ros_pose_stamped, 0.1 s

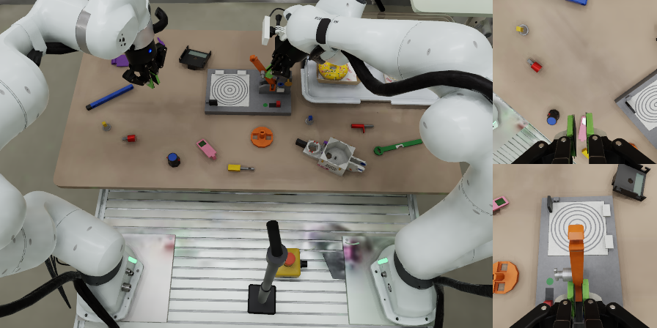R 522 -28 111, 1 52 -85, 100 -1 0, 12. L 411 286 211, 1 0 -100, 79 -61 1, 16. Camera -208 25 1051, 42 1 -91, 2 -100 0
right_pose: {position: {x: 0.5221, y: -0.0285, z: 0.1113}, orientation: {x: -0.683, y: -0.678, z: -0.195, w: 0.190}}
right_gripper: {position: 0.0117}
left_pose: {position: {x: 0.4114, y: 0.2861, z: 0.2111}, orientation: {x: 0.896, y: 0.443, z: 0.006, w: 0.003}}
left_gripper: {position: 0.0164}

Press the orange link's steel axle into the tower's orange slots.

right_pose: {position: {x: 0.5221, y: -0.0274, z: 0.1094}, orientation: {x: -0.681, y: -0.679, z: -0.196, w: 0.191}}
right_gripper: {position: 0.0000}
left_pose: {position: {x: 0.4115, y: 0.2861, z: 0.2112}, orientation: {x: 0.896, y: 0.443, z: 0.006, w: 0.003}}
left_gripper: {position: 0.0166}
